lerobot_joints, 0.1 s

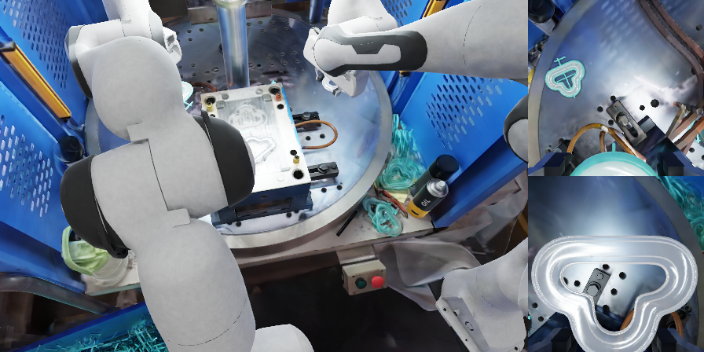R joints 34 21 -18 -105 11 125 124, 603 -107 236, -1 5 -100, -93 -36 -1, 54. L joints 2 29 2 -87 0 115 3, 688 347 263, -2 2 -100, 71 -71 -3, 60. Camera 16 252 919, 46 -14 -88, -28 -96 0
{"right_j1.pos": 34.4, "right_j2.pos": 21.3, "right_j3.pos": -18.4, "right_j4.pos": -105.4, "right_j5.pos": 11.3, "right_j6.pos": 125.3, "right_j7.pos": 124.4, "right_grip.pos": 69, "left_j1.pos": 1.7, "left_j2.pos": 29.2, "left_j3.pos": 1.9, "left_j4.pos": -87.3, "left_j5.pos": 0.1, "left_j6.pos": 115.0, "left_j7.pos": 3.4, "left_grip.pos": 77}

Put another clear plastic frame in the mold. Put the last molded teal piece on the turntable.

{"right_j1.pos": 37.4, "right_j2.pos": 25.2, "right_j3.pos": -15.6, "right_j4.pos": -98.8, "right_j5.pos": 7.9, "right_j6.pos": 122.9, "right_j7.pos": 121.7, "right_grip.pos": 17, "left_j1.pos": 5.4, "left_j2.pos": 37.4, "left_j3.pos": 5.8, "left_j4.pos": -75.7, "left_j5.pos": -5.8, "left_j6.pos": 111.6, "left_j7.pos": -11.7, "left_grip.pos": 25}
